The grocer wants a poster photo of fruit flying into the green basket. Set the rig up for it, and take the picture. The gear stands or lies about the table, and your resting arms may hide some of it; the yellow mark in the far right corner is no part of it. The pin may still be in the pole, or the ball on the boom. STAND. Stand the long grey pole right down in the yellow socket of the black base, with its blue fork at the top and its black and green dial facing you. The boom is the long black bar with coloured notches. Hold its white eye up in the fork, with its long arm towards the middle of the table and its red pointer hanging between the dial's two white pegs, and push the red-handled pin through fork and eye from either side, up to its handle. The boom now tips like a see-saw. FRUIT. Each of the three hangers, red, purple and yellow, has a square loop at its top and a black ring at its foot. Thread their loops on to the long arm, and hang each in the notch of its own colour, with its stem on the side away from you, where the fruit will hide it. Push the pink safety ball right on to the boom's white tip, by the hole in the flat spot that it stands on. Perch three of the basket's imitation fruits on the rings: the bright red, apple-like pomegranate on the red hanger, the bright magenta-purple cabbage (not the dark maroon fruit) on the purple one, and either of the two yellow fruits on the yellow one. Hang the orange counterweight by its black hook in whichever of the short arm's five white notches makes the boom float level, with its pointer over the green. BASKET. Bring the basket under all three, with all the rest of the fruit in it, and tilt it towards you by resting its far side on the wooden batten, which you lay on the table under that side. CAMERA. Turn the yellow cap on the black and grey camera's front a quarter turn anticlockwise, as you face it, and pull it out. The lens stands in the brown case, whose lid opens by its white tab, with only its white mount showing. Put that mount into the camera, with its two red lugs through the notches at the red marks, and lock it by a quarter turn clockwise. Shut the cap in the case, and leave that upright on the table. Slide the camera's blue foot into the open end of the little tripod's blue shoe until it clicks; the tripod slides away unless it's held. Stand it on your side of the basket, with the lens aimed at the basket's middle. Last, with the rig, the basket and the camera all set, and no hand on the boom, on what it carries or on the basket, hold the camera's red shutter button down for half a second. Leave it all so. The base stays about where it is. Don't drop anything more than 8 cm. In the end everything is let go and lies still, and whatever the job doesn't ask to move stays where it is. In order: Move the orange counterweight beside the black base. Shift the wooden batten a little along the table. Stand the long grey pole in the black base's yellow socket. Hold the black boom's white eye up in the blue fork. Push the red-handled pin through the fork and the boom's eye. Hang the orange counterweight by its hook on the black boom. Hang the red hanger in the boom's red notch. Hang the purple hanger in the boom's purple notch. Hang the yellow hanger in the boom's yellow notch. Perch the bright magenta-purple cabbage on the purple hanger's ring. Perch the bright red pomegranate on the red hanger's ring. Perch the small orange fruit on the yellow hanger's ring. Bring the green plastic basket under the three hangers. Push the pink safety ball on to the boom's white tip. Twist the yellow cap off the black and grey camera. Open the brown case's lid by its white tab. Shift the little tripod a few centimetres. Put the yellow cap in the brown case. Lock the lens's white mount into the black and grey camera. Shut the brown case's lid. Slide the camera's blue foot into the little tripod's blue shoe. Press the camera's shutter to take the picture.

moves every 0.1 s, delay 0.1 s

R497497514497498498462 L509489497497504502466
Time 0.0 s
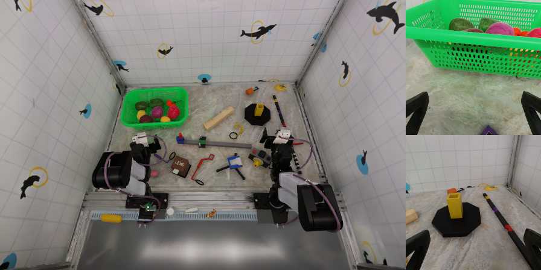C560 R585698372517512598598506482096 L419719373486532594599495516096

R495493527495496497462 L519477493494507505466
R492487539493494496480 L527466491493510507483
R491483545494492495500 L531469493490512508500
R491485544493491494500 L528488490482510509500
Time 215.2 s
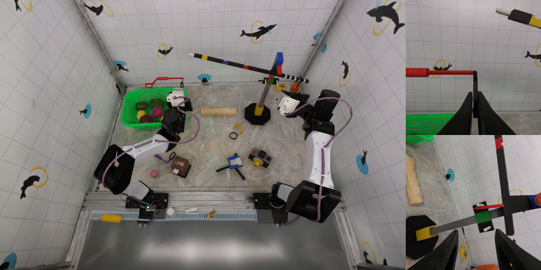C560 R577651385451522584536417542036 L473655399507482598600495492004

L499502504499498508498
L498502507499497516498
L498503510500496523498
L498503510500496526498
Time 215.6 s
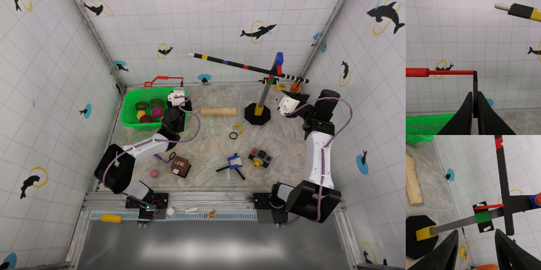C560 R577651385451522584536417542036 L472656401506484598600505494004

L499503510500497528498
L499502510500497529498
L499501510500497529498
L499502510500497530498
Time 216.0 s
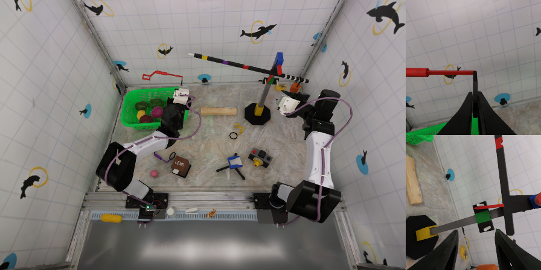C560 R577651385451522584536417542036 L471657404507486599596529497004

L499503510500497530498
L498503510500497530498
L498503510500497530498
L498502510500497529498
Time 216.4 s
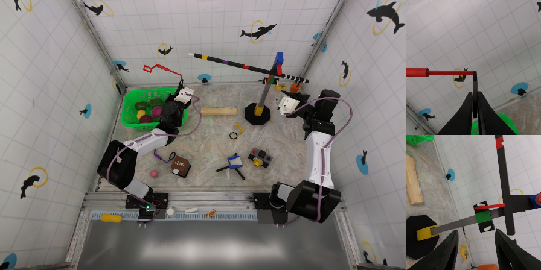C560 R577651385451522584536417543036 L470658408508489599581558500004

L498502510500498529498
L497502510500498529498
L497503510501498530498
L497503510501498530498
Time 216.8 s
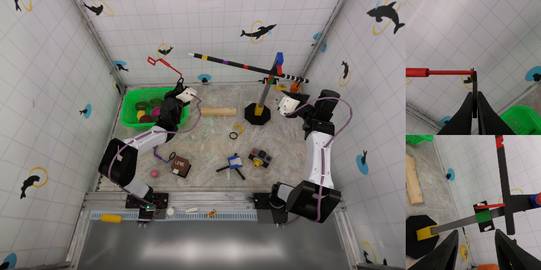C560 R577651385451522584536417543036 L468658411509492599564576501004

L497503510501498530498
L497502509501498529498
L496501509501499529498
L496501510501499529498
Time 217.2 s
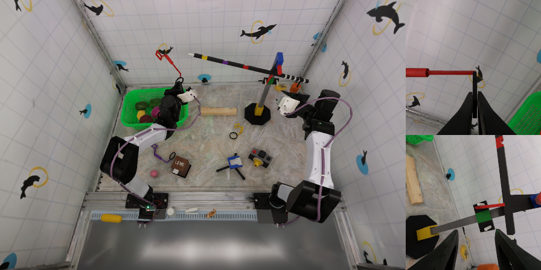C560 R577651385451522584536417543036 L467660414509495599539592501004

L496502510501499529498
L496502510501499529498
L497503509501499528498
L498503509501500527498
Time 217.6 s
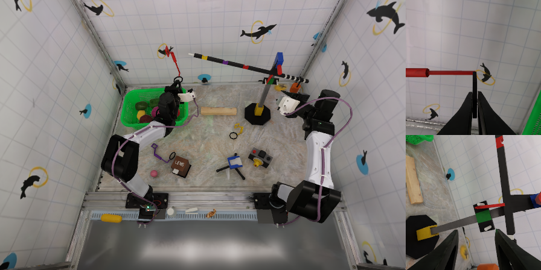C560 R577651385451522584536417543036 L465661417510498600511599501004

L502502507501500522498
L506502504501500518498
L510501502501500512498
L514501500501500507498
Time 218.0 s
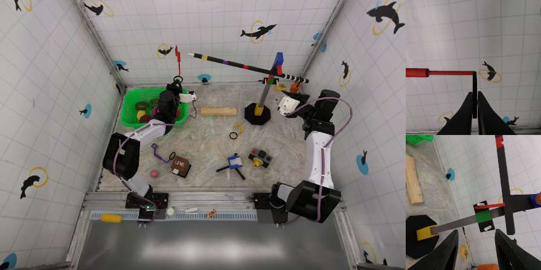C560 R577651385451522584536417543036 L465662420510501599489599501004

L514500499501500504498
L516500498
L515499497
L513499498
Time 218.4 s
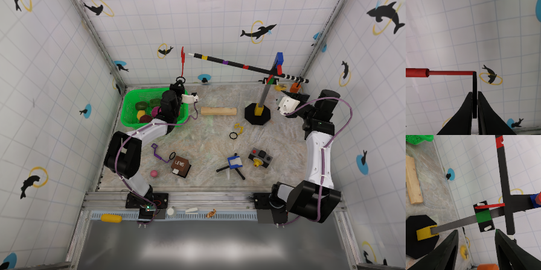C560 R577651385451522584536417543036 L468663420512502599483599500004

L511498498502498498498
L509497498503497498498
L507495498503497498498
L506493498503497497498
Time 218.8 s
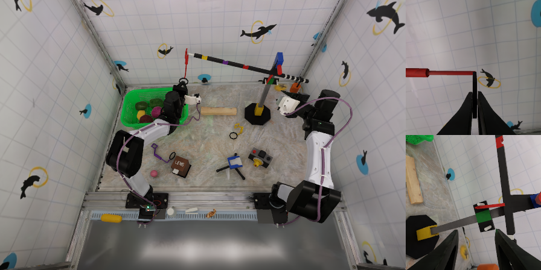C560 R577651385451522584536417543036 L471666420513504599482598499004

L504490498504497497498
L503490498504497497498
L503491498504498497498
L503492498504498497498
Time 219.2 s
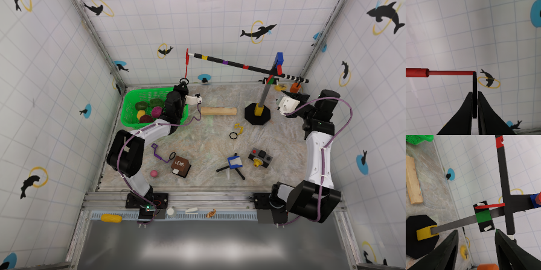C560 R577651385451522584536417543036 L472666420512503599482598499004

L503492498504498497498
L502492499503498497498
L501493499503498498498
L499494500502499498498
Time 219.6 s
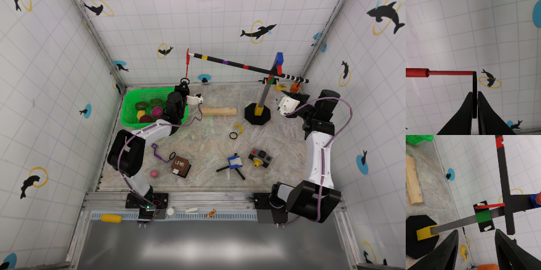C560 R577651385451522584536417543036 L473665419511502599483599500004

L499496500
hold
hold
hold
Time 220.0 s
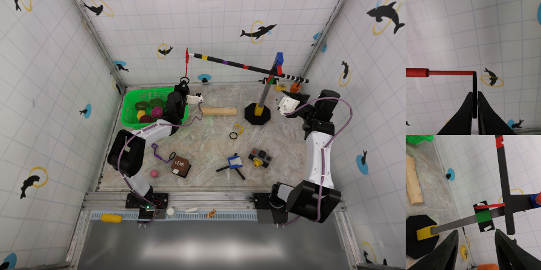C560 R577651385451522584536417543036 L473664419510500599484599502004

hold
L502503500
L503505500
L504506500
L505507500
L506507499
L505507499
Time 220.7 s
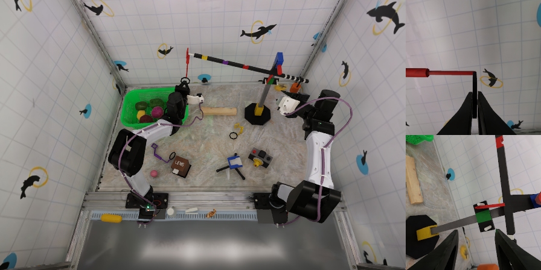C560 R577651385451522584536417543036 L473664420510500599484599502004

L506505499
L506504499
L507503498
L507502498
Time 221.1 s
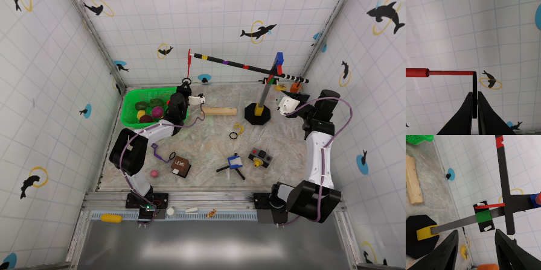C560 R577651385451522584536417543036 L475666419511500599484599502004

L507501499
L506501499
L505502499
L504502499
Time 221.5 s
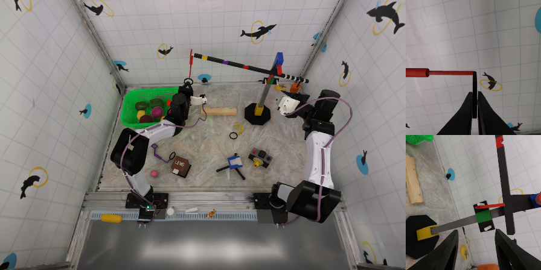C560 R577651385451522584536417543036 L477665419511500599484599502004

L503502499
L503502500
L502502500
L502503500
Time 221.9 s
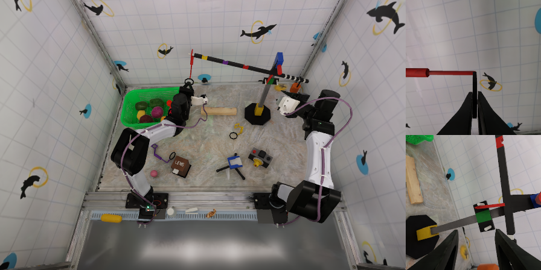C560 R577651385451522584536417543036 L478665419511499599484599502004

L501503500
L501503500
L501502499
L501502499
hold
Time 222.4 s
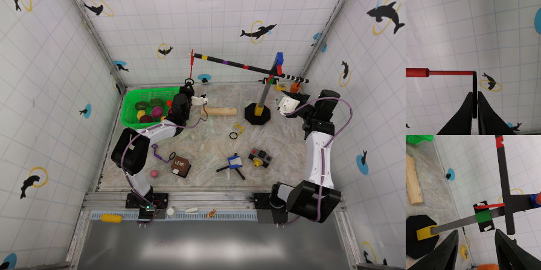C560 R577651385451522584536417543036 L478666419510500599484599502004

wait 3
L501502500
L503502500
L505502500
L506502500
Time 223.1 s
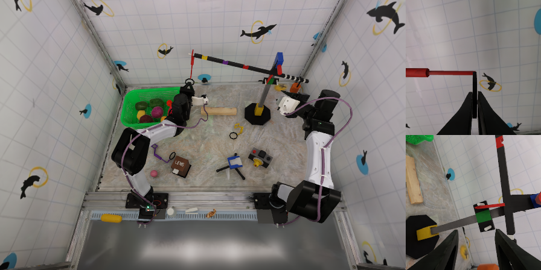C560 R577651385451522584536417543036 L479666419510500599484599502004

L505500500
L504498500
L504497500
L506497500
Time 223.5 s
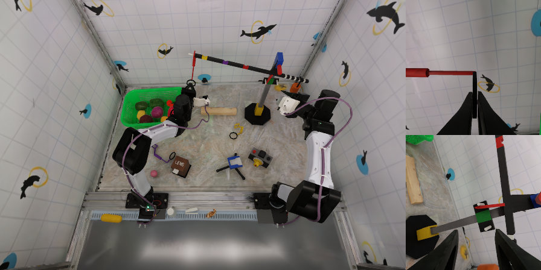C560 R577651385451522584536417543036 L480667418510501599484599501004

L507498500
L507498500
L505498501
L503497501
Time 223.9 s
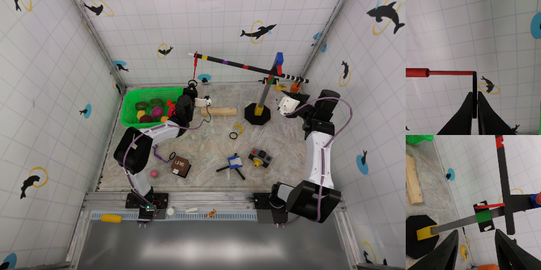C560 R577651385451522584536417543036 L482667418511500599484599501004

L502497501
L501497501
L501497501
L501497501
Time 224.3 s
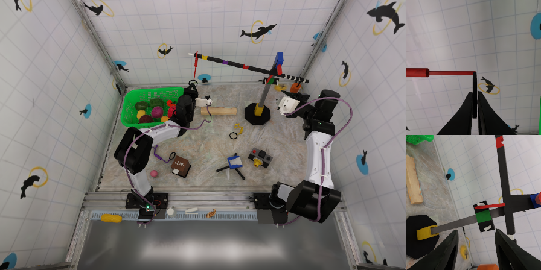C560 R577651385451522584536417543036 L483667418511500599484599501004

L501497501
L500497501
hold
hold
hold
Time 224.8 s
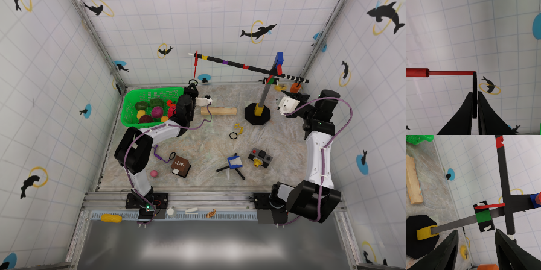C560 R577651385451522584536417543036 L483667418510500599485599502004

hold
L506501499500501500498
L512501498
L517501497499502499498
L519503496
L519505496
L520508497498500499498
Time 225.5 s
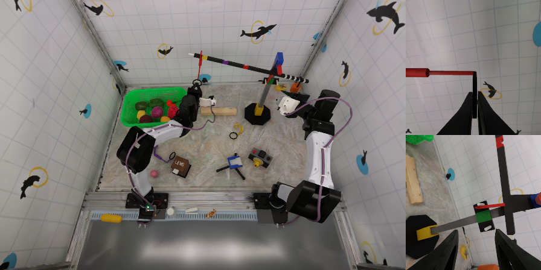C560 R577651385451522584536417543036 L489666417513499599485599503004

L523509497
L524508497498500498498
L524508498498499497498
L523508498498499497498
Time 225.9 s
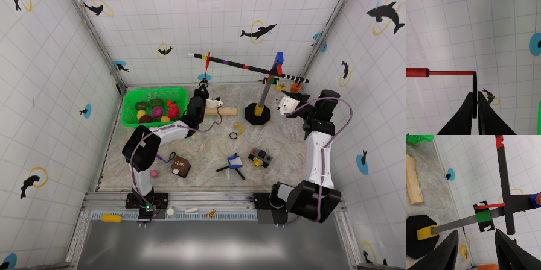C560 R577651385451522584536417543036 L497668416514500599487599502004

L524507498498499497498
L524507497498499497498
L524507497498499497498
L525507496498499497498
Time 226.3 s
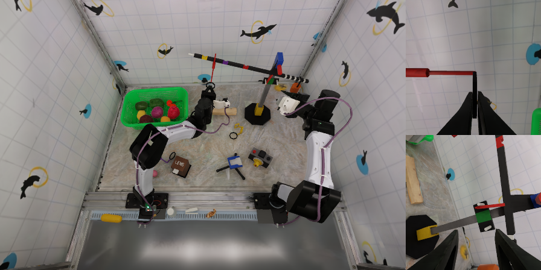C560 R577651385451522584536417543036 L505670416513499599490599502004

L526507496498499497498
L526507496498500497498
L526507497498500497498
L526506497
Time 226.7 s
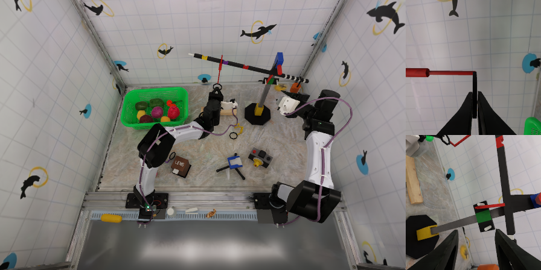C560 R577651385451522584536417543036 L513671415512499599494600501004

L526506496499500498498
L527506495499500498498
L528506495499501498498
L528506496498501497498
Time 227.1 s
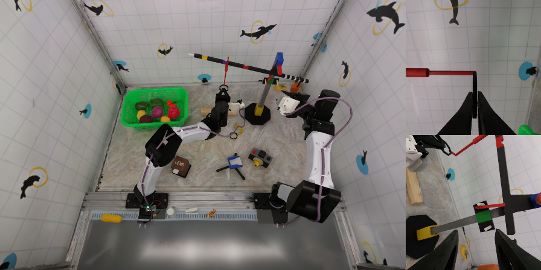C560 R577651385451522584536417543036 L522673414512499599497600501004

L528506496
L528506495498501498498
L528506495499501498498
L528506494
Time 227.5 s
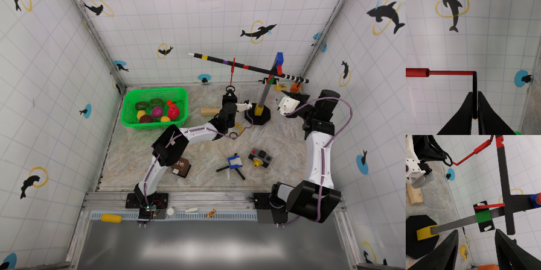C560 R577651385451522584536417543036 L529675414511499599501600501004

L525506495498501499498
L522506495
L518505496
L516506497
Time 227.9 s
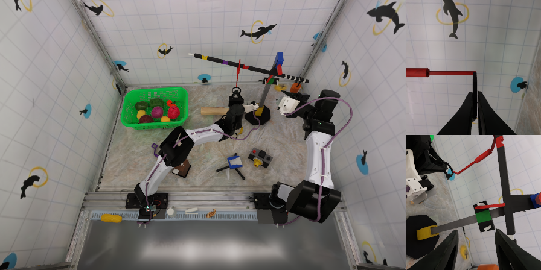C560 R577651385451522584536417543036 L536676413510499599504600501004

L514506497498501502498
L514506496498501503498
L511507496498501504498
L509509497498502504498
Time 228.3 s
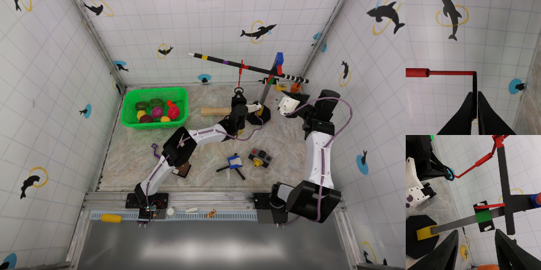C560 R577651385451522584536417543036 L539677413509499600506600500004

L507511497498502505498
L506514498498502505498
L505514498498502505498
L505514499498501505498
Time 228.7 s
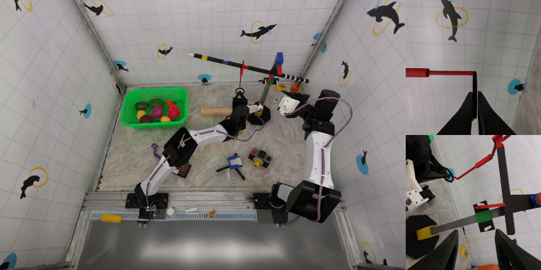C560 R577651385451522584536417543036 L540677412510499600505600500004

L504515500498501504498
L503514500498501504498
L503512500499501504498
L502510500499501503498
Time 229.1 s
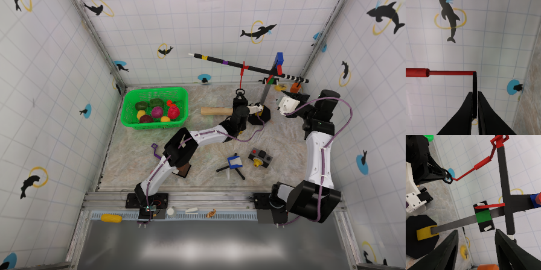C560 R577651385451522584536417543036 L541678412510500600505600500004

L502510500499501503498
L502510500499501503498
L502508500499501503498
L502506499
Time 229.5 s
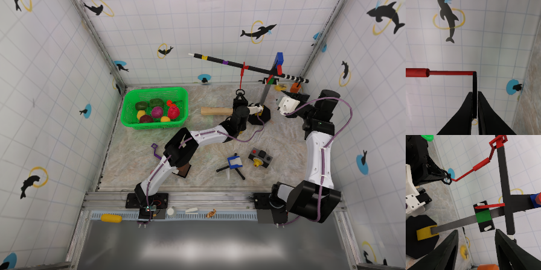C560 R577651385451522584536417543036 L541679412510500600504600500004

L501504499
L501504499
L500504500
L500504500
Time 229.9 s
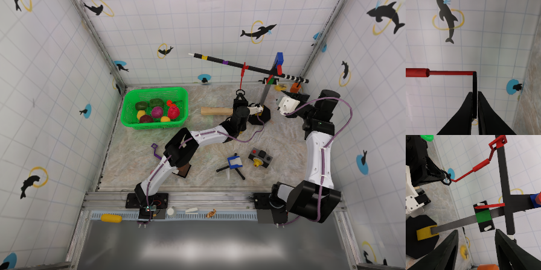C560 R577651385451522584536417543036 L541679412510500599503600500004

L500504500
L500504500
L500504500
L500504500
L500503500
L500503500
L500502500
hold
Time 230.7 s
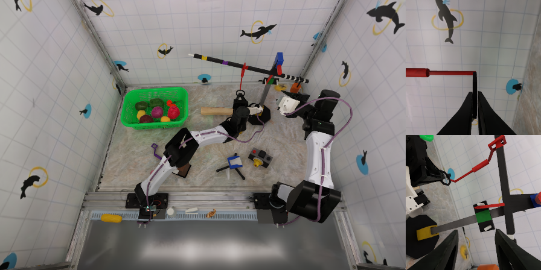C560 R577651385451522584536417543036 L541680412510500599503600499004

hold
hold
hold
R500500500500500500524 L499499500500500500540
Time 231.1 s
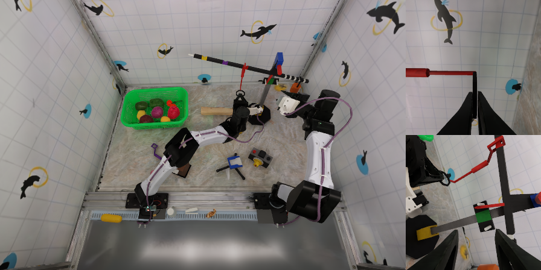C560 R577651385451522584536417543036 L541680412510501599502600499004

R500500500500500500524 L500500500500500500540
R500500500500500500513 L500500500500500500525
hold
hold
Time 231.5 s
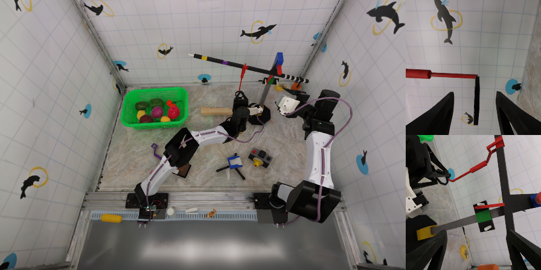C560 R577651385451522584536417543060 L541680412510501599502600499042

hold
L499498499
L499497498
L499498495
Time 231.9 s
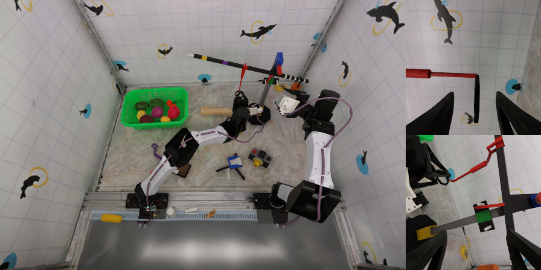C560 R577651385451522584536417543060 L541680412510501599502600499042

L498496491
L498494484
L497488478
L495478472503500495500
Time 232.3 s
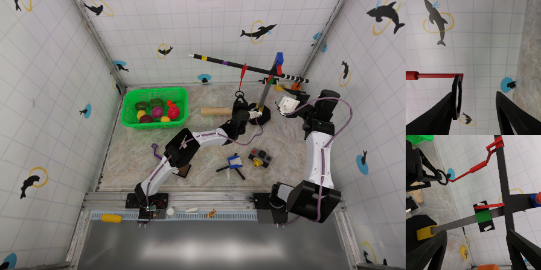C560 R577651385451522584536417543060 L542687409512504599498600496042

L491472467503499494500
R494501500498500500500 L481464467501499492500
R489502499497500501500 L473461468499499490500
R479505498493500503500 L462460476497499487500
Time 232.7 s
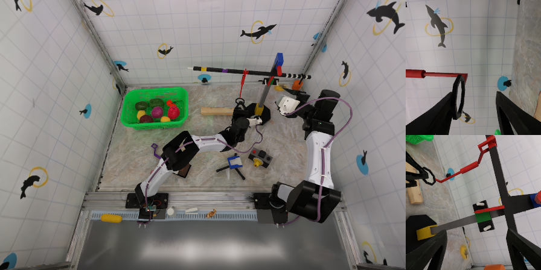C560 R577651385452523584536417543060 L540687400514505599497600495042

R470507496490500504500 L456460483496499485500
R469508495489501505500 L456465489495499486500
R467510495486503506500 L455470492494500485500
R465513495484504506500 L453471495493501484500
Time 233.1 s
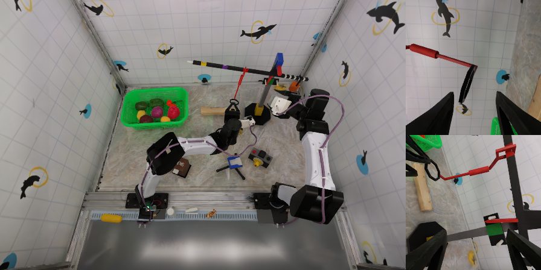C560 R567653384449528581536421550060 L528680393516509598507599490042

R461516494483504506500 L449466496493501482500
R474510495487505505500 L462464497496501483500
R476510495487506504500 L464463495496502482500
R474512495487506504500 L464469493495502482500
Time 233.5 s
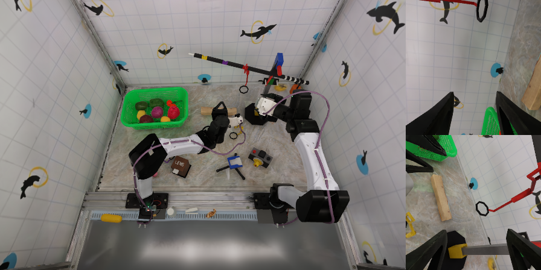C560 R556658382447537576538430560060 L517676392517514598516597484042

R464514493485504504500 L456473491494503482500
R473511496488504504500 L463472494496501484500
R475513496487505503500 L464470493496501482500
R472515497487506502500 L464471492495502481500
